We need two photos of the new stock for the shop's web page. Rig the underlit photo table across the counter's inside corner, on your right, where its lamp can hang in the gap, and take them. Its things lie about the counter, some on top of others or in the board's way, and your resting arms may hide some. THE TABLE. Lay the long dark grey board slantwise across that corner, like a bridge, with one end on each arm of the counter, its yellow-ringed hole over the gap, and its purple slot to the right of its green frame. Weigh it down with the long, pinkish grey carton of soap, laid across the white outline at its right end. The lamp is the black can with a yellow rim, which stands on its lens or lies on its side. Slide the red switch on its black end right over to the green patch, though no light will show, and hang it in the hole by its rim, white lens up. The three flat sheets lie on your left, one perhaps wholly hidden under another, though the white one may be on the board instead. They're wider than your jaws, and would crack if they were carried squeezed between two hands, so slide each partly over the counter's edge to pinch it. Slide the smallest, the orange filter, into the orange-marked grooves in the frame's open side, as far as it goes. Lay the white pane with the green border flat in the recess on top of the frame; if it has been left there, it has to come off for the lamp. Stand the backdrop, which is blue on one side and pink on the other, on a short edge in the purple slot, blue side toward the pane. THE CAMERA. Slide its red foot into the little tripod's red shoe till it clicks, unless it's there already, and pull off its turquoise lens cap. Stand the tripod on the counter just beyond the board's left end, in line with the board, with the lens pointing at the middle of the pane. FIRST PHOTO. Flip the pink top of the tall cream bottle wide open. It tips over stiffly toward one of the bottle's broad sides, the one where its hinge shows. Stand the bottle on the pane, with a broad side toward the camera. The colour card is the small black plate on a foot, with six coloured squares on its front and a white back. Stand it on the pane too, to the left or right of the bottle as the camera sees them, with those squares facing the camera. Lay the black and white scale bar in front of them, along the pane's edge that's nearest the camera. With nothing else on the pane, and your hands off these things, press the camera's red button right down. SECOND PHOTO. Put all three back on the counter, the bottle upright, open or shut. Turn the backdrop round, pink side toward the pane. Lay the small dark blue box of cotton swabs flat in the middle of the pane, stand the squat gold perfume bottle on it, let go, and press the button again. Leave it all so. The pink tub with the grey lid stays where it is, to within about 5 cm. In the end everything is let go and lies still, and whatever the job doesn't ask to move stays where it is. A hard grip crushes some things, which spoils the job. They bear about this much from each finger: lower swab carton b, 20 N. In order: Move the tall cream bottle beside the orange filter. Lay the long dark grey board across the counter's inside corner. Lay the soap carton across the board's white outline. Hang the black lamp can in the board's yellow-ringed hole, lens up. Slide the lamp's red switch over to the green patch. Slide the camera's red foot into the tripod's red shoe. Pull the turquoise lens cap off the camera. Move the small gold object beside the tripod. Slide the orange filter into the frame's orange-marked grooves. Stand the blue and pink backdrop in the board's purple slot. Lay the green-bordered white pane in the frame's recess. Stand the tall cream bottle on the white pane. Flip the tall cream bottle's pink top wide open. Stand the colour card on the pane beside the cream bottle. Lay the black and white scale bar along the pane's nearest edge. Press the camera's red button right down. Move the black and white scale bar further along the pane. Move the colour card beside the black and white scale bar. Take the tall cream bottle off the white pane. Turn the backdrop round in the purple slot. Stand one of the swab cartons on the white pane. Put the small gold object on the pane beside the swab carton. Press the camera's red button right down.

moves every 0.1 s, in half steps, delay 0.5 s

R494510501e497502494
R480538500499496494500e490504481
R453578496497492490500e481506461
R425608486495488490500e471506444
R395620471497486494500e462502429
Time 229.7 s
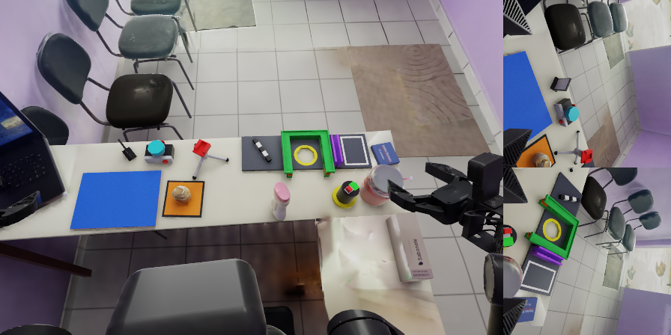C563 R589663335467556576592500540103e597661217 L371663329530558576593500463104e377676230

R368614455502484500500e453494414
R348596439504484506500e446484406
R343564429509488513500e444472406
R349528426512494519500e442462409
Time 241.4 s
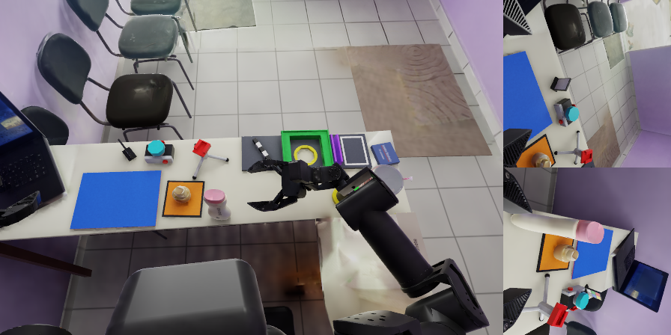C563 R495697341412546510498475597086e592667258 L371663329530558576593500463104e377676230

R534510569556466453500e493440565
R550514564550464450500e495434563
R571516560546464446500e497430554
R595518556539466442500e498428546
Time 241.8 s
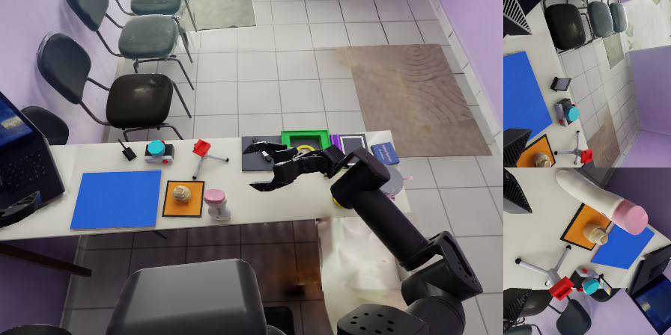C563 R495699357422558521477441577086e590661270 L371663329530558576593500463104e377676230

R617516550531468443500e497426540
R634510545523470442500e497428534
R652502541515476443500e498430526
R656490535510482447500e498434520
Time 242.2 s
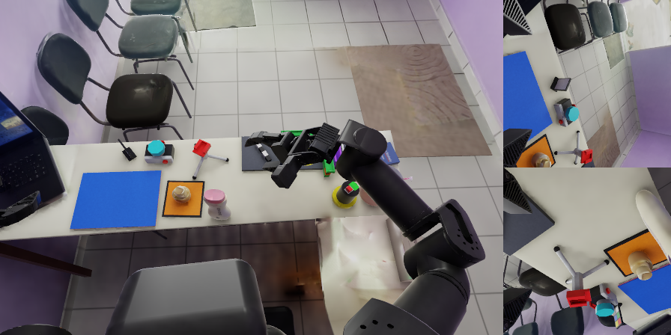C563 R503704369438573529438432540086e589650283 L371663329530558576593500463104e377676230

R653480525506488453500e501442514
R638474516503492460500e501450508
R619474510501496468500e501458506
R589476507500498476500e500468504
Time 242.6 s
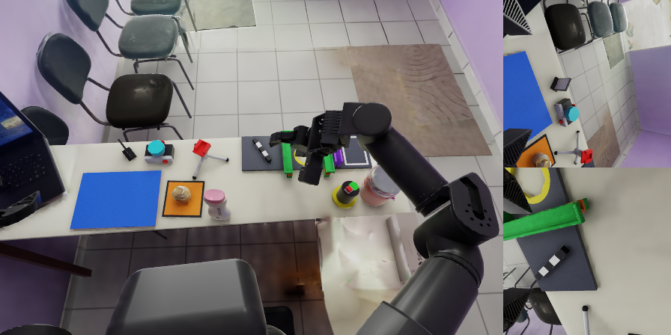C563 R529709378465588533409460509086e589636290 L371663329530558576593500463104e377676230

R556484503499500486500e500482502
R520492502e498492502
hold
hold
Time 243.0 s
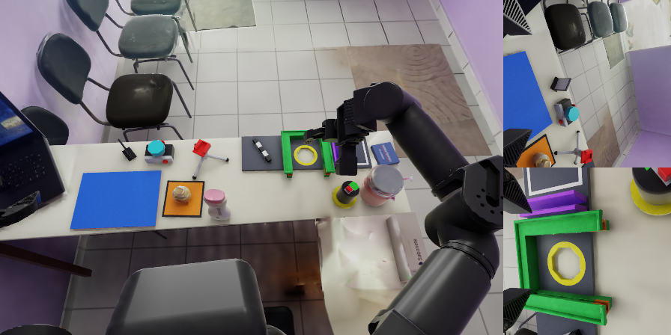C563 R558706382492594534400491499086e589625293 L371663329530558576593500463104e377676230

hold
hold
R497528510
R498556520
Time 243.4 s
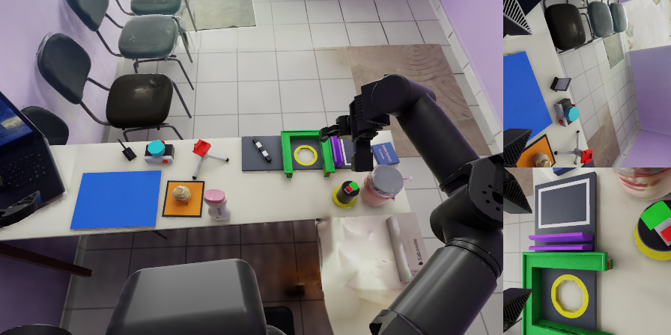C563 R568704382500594533400500499086e589622293 L371663329530558576593500463104e377676230

R502574520
R503552510
R503552506
R503558510
R502550502
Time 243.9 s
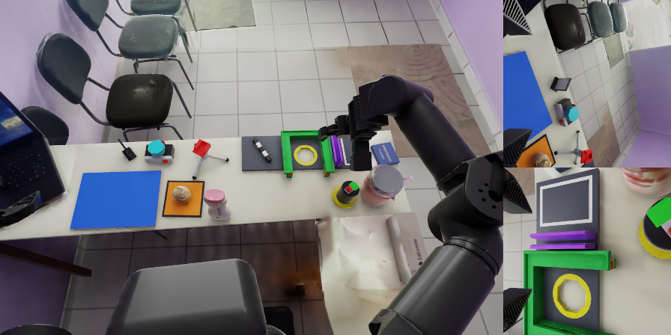C563 R568706384499594534400500499086e588622294 L371663329530558576593500463104e377676230

R502542500
R502538502
R502538498
R502522498
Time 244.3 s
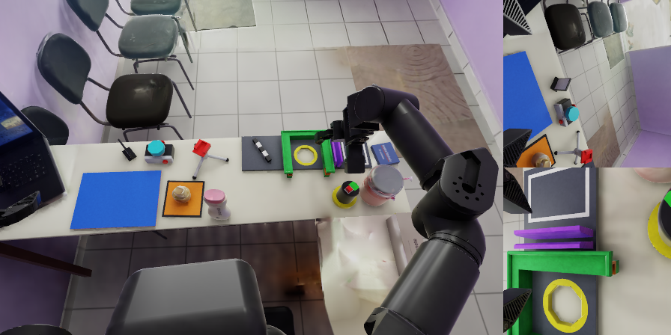C563 R568717387499594534400499499086e583627297 L371663329530558576593500463104e377676230

R502510498500498498460
R502504500500498498460
R500504500500500500460
R500502500500500500460
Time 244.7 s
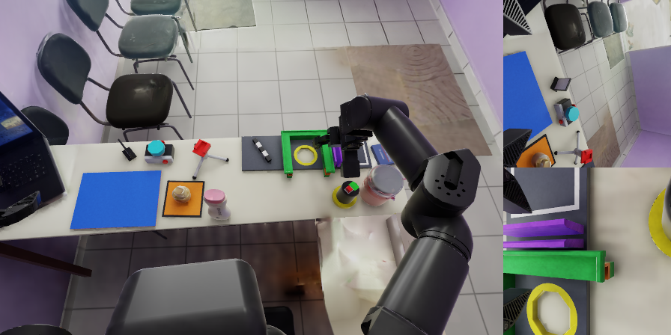C563 R568726388499594534400500499086e580630299 L371663329530558576593500463104e377676230

R500502500500500500460
R500502500500500500460
R500502500500500500460
R500478500
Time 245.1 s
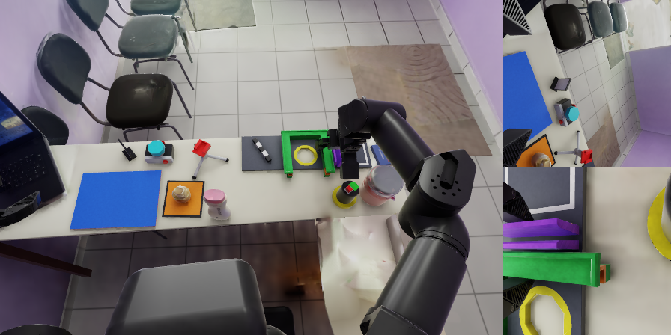C563 R568727388500594534400500498060e579631299 L371663329530558576593500463104e377676230

R500456500
R500462502
R499476510
R498490504
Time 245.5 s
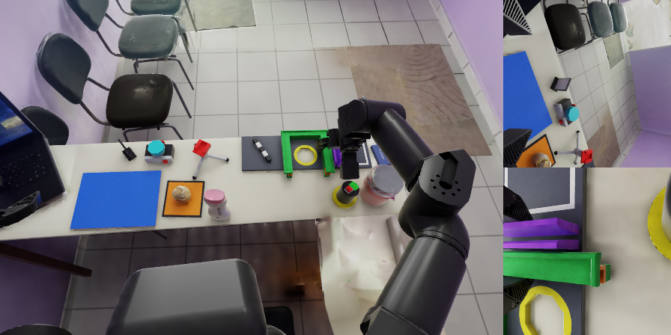C563 R568727388500594534400500498057e579631299 L371663329530558576593500463104e377676230

R498492504
R498492504
R498492504
R498492504
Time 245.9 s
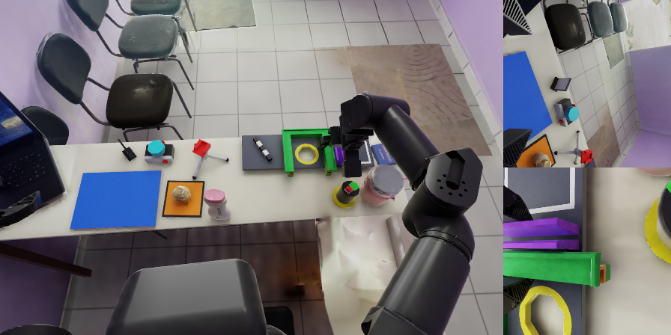C563 R568724387500594533400501498057e580629299 L371663329530558576593500463104e377676230

R498494504
hold
hold
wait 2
R496454500
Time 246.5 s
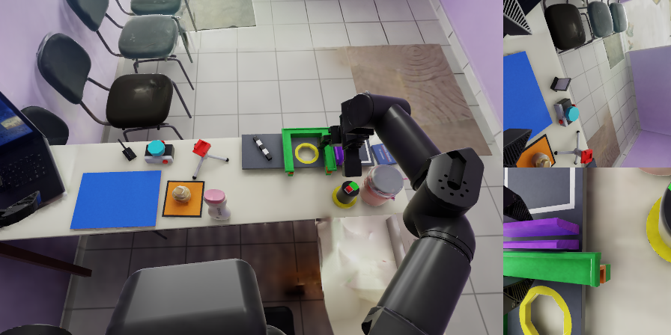C563 R568723387500594533400501498057e581629299 L371663329530558576593500463104e377676230

R494408499500502500490
R495380506
R495380506504502502490
R493400487502506500490
R493418470502510500490
R496456448500512500490
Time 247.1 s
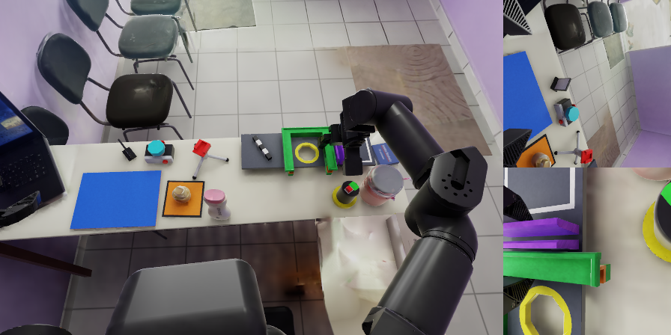C563 R568717386500595532400501499057e582627298 L371663329530558576593500463104e377676230

R497482438502516500490
R497498436500514500490
R494506430498514500490
R492504428500516500490
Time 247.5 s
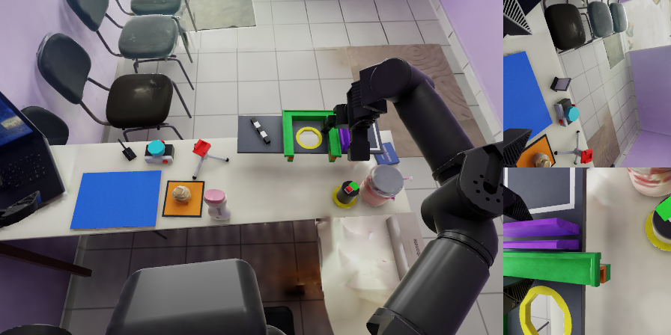C563 R566695385501594533400500503057e586619295 L371663329530558576593500463104e377676230

R494506424500514500490
R496506450500508500490
R496506450498510500490
R495504436500516500490
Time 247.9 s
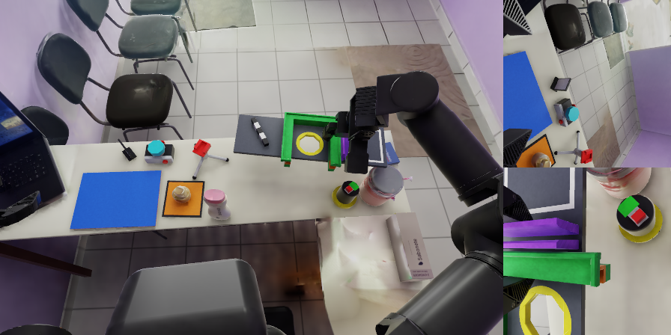C563 R565690373505594533401501514057e596620285 L371663329530558576593500463104e377676230

R494506424500516500490
R494508450498508500490
R494508452498508500490
R497506436500516500490
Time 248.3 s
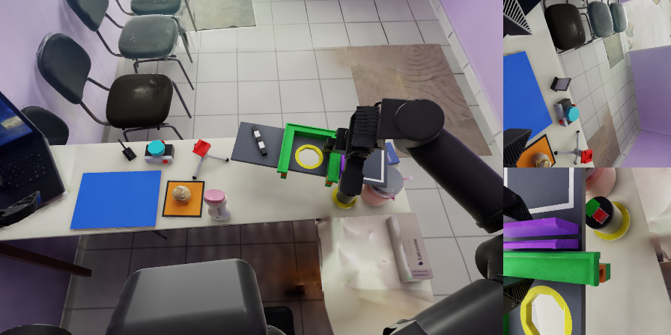C563 R563691361508594533403500523057e604621275 L371663329530558576593500463104e377676230

R493508422498516500490
R496508448498510500490
R496508448498510498490
R496506434500514498490
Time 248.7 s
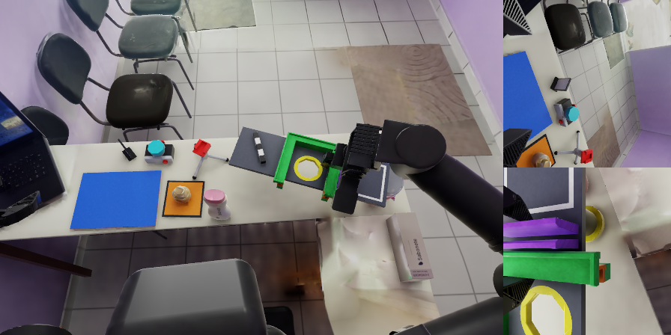C563 R562691349511594532405500532057e608621267 L371663329530558576593500463104e377676230

R491508422498514500490
R496508450498510500490
R496510450498510500490
R497512436500514498490
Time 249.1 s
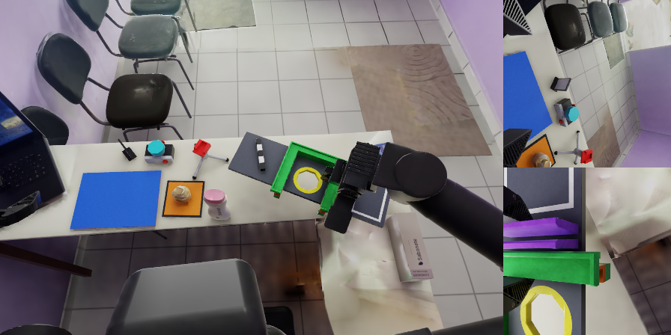C563 R561691338514594531409500542057e611620259 L371663329530558576593500463104e377676230

R494514426498514498490
R492530430498514500490
R495544436500514500490
R495540446496508500490
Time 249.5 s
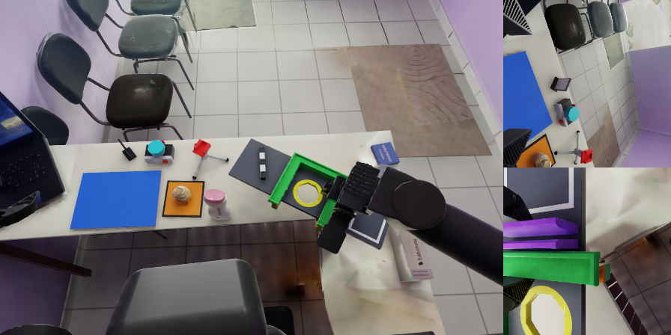C563 R560691326517594529413500550057e613619251 L371663329530558576593500463104e377676230

R495550462496504500490
R498564476500504500490
R495568470496504500490
R496572474494502501490
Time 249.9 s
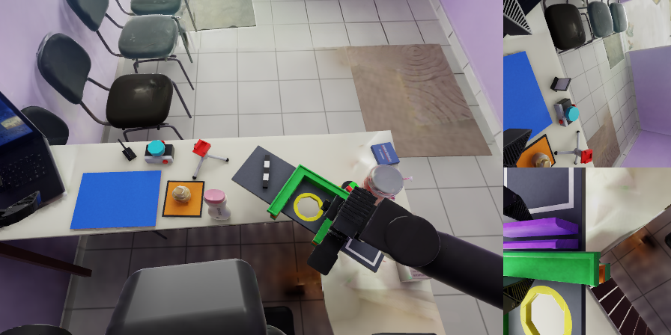C563 R559695314521594528420500560057e613619246 L371663329530558576593500463104e377676230

R497572484
R499566484
R499554486
R499532490
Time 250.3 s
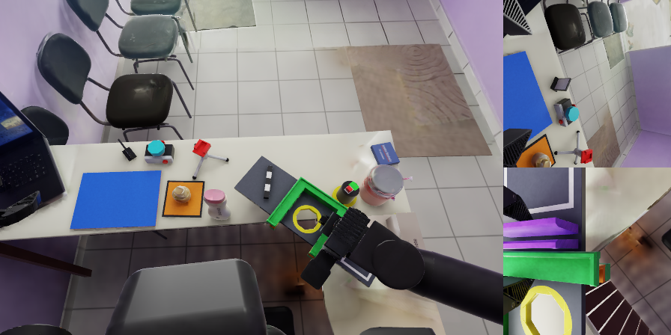C563 R558705308522594528422499563057e613621245 L371663329530558576593500463104e377676230

R499526492
R500528496
R499528494
R499524494
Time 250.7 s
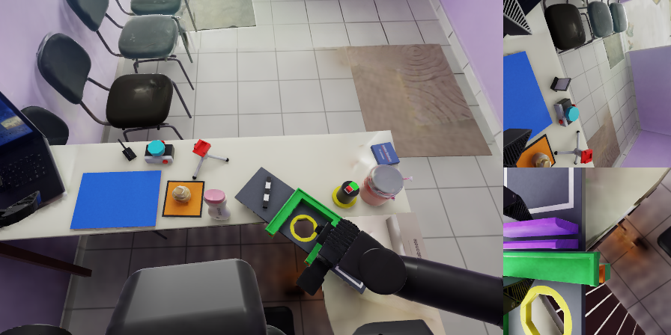C563 R558717306522594526423500563057e613625248 L371663329530558576593500463104e377676230

R498520496
R500518496
R500514496
R500512496
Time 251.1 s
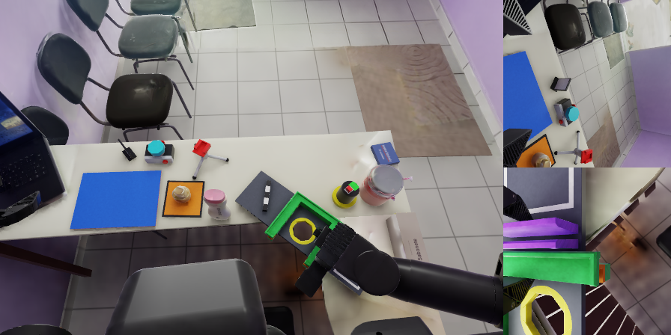C563 R558722306522594526423500564057e612627250 L371663329530558576593500463104e377676230

R498514498
R498516498
R500510496
R499506494
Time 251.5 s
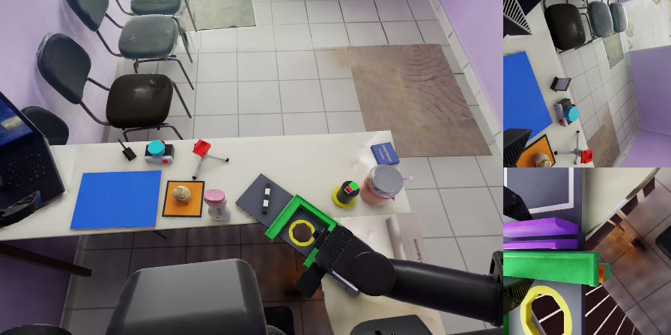C563 R558725305522594526423501563057e612628251 L371663329530558576593500463104e377676230

R499506494
R501506494
R501504494
R501504494
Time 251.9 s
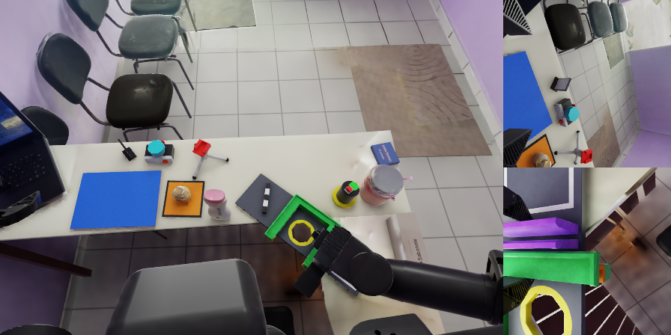C563 R558727306521594526423500563057e612629252 L371663329530558576593500463104e377676230

R499504494
R500502496
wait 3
R500502498500502500530
R500502498500502500530
R500500498500500500527
R500498502500500500514
hold
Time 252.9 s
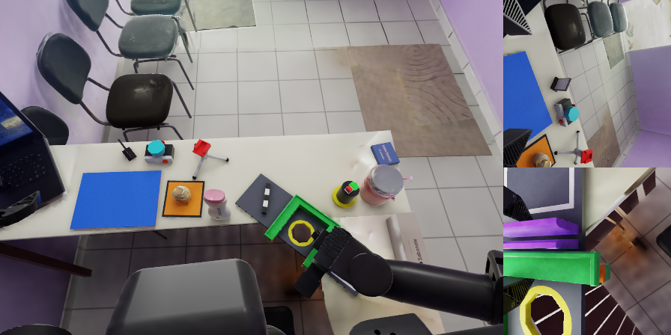C563 R558728306521594526423500563057e612629252 L371663329530558576593500463104e377676230

hold
hold
hold
hold
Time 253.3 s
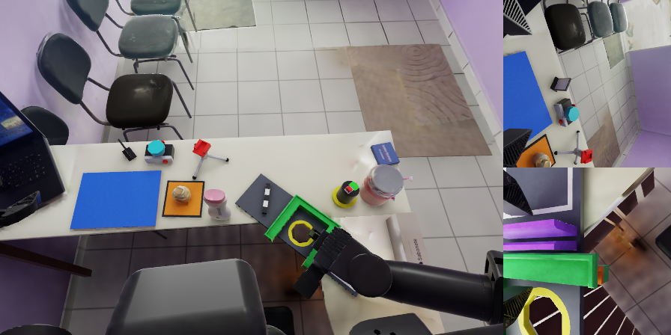C563 R558728305522594525423501564084e611629252 L371663329530558576593500463104e377676230

R498472500
R496444496
R494430501
R496430500
R510456503510486499500
R523482506516474497500
R542494494512472495500
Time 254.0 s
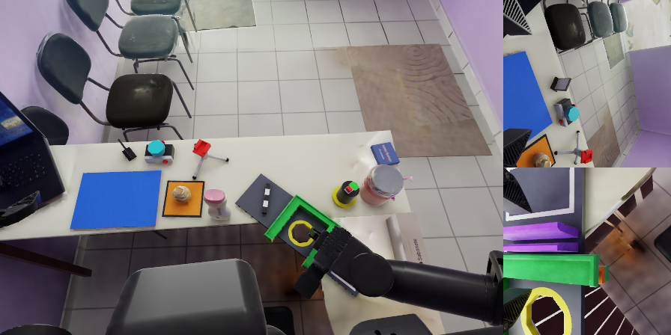C563 R558725304522594525423501564086e612628251 L371663329530558576593500463104e377676230

R547496490510470495500
R566492492507472493500
R578492493501474492500
R566492498501482492500
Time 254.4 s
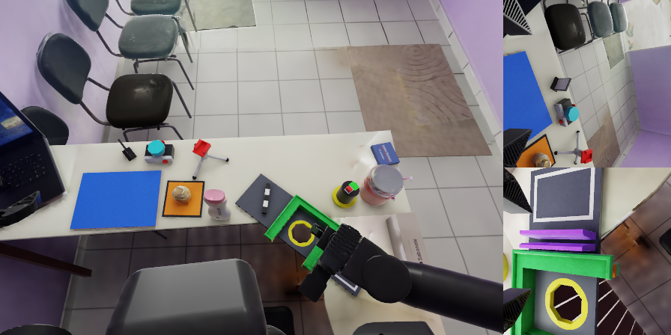C563 R558714305520593531419498558086e613622243 L371663329530558576593500463104e377676230

R564490503499484494500
R568490498494480497500
R572488502494484495500
R573488504492484495500
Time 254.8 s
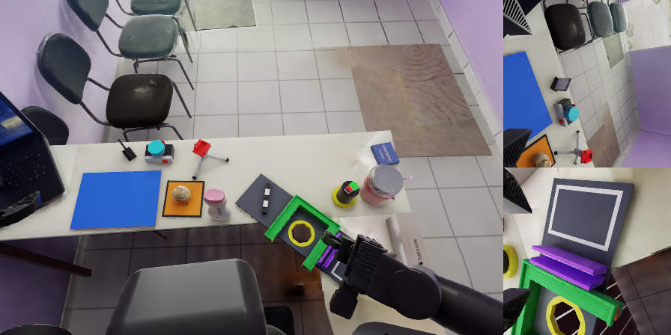C563 R567713303514590541407497537086e613613227 L371663329530558576593500463104e377676230

R574488502488482497500
R575486504490486497500
R573486504486488497500
R570490500482488500500
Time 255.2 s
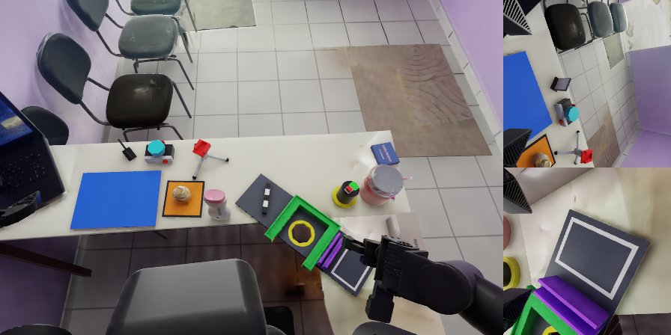C563 R580711303510591540403501523086e611607218 L371663329530558576593500463104e377676230

R563490505484490499500
R540494503490494499500
R530496501488496501500
R530498497484496501500
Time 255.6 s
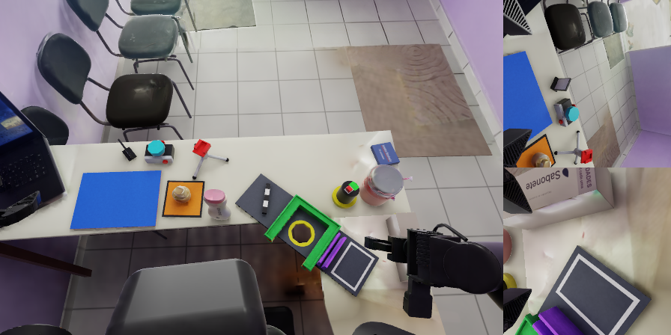C563 R593709302507594532401504510086e610605218 L371663329530558576593500463104e377676230

R530496503486496501500
R524498502488496503500
R518500500492498503500
R514500499490500501500
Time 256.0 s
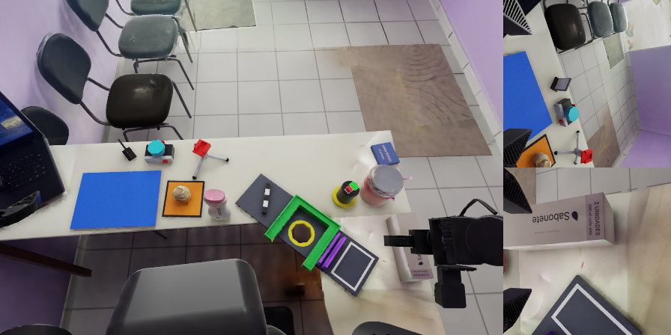C563 R604707302505597523400505503086e612606223 L371663329530558576593500463104e377676230

R512500497488500501500
R510500503488500503500
R510500501488500503500
R510500501488500503500
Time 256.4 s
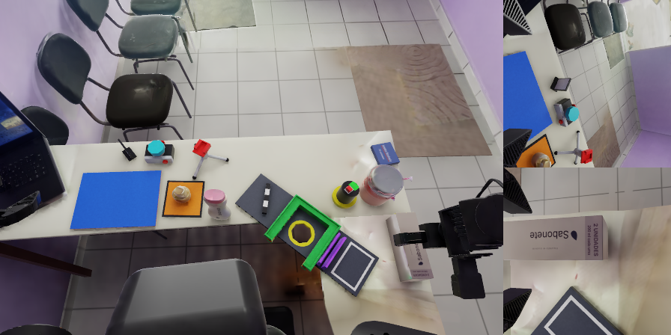C563 R609707302503599514400503500086e613609230 L371663329530558576593500463104e377676230

R510500499488500503500
R506500501494500503500
hold
hold
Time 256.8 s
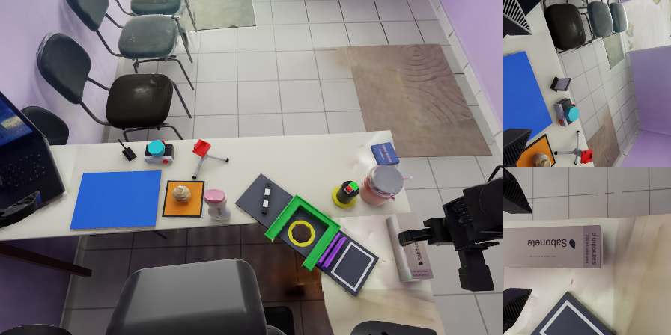C563 R612706301502600505400502499086e614611236 L371663329530558576593500463104e377676230

hold
R500530500
R500560500500498500500
R496550494
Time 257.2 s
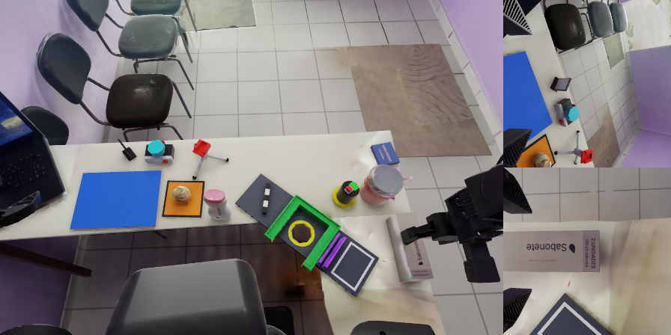C563 R613706301500600500400500499086e614614241 L371663329530558576593500463104e377676230

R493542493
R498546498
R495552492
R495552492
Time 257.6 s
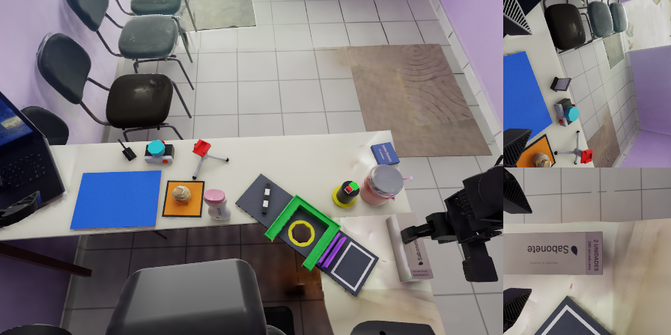C563 R614710302501600501400501499086e614614241 L371663329530558576593500463104e377676230

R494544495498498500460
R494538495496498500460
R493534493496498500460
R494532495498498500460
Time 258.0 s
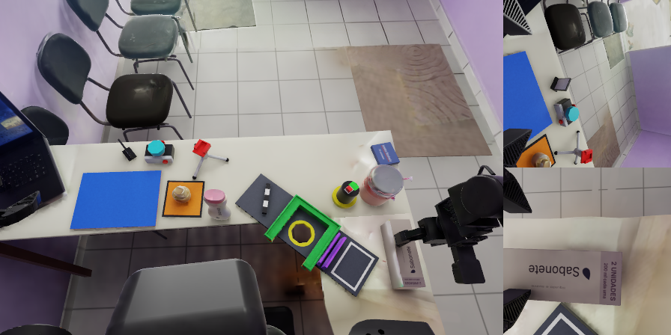C563 R614717303500600501400500499089e614616242 L371663329530558576593500463104e377676230

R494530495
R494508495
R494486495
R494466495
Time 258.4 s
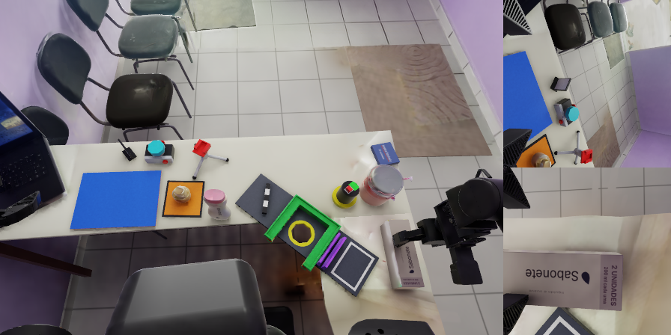C563 R614719303500600501400500499095e614616242 L371663329530558576593500463104e377676230

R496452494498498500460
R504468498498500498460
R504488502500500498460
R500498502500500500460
